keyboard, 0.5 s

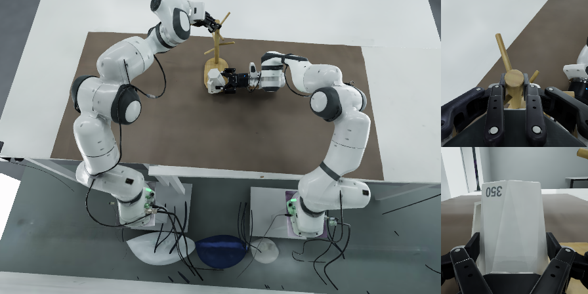R -11 1122 788, -100 4 0, 1 4 100, 79. L -6 907 944, 64 67 38, 49 3 -87, 26. Camera 1186, 1 94 35, 100 -1 0

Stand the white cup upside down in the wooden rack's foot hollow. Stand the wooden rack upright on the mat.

R> a1 r1 w1 x40 L> f6 x26
